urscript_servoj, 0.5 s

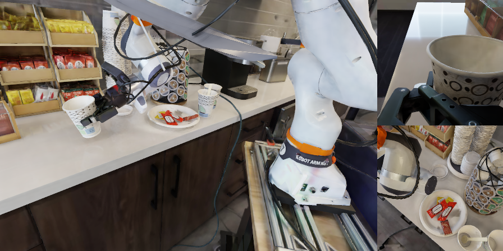R joints 31 39 -46 -120 117 103 40, 675 45 94, 60 71 -37, 77 -64 0, 78. Camera 267 536 397, 12 -88 -47, -98 -18 9
servoj([0.5421, 0.6795, -0.7994, -2.0889, 2.0495, 1.7965, 0.6955])
rq_move(30)

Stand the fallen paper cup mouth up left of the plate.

servoj([0.5575, 0.6095, -0.7708, -2.2438, 2.1886, 1.7846, 0.5769])
rq_move(29)
